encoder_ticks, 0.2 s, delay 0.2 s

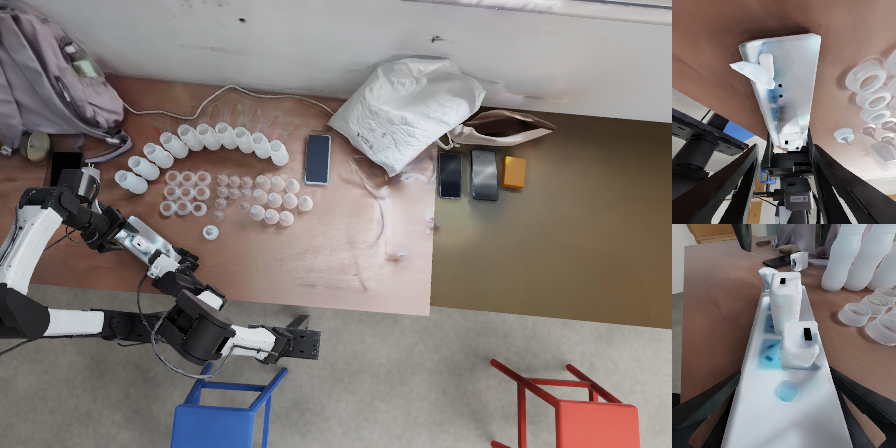R joints 63 112 28 57 3 3, 198 137 23, 45 76 -46, 86 -52 -1, 81. L joints 6 96 71 -78 14 -47, 244 214 111, -19 -26 -95, 81 -59 0, 56. Camera 170 -366 1115, 16 2 -99, 10 -100 0
2764,3319,2361,2695,2088,2078,81,2116,3136,2858,1157,2207,1517,56

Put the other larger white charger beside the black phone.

2765,3339,2345,2676,2095,2078,59,2095,3167,2758,1268,2245,1470,58
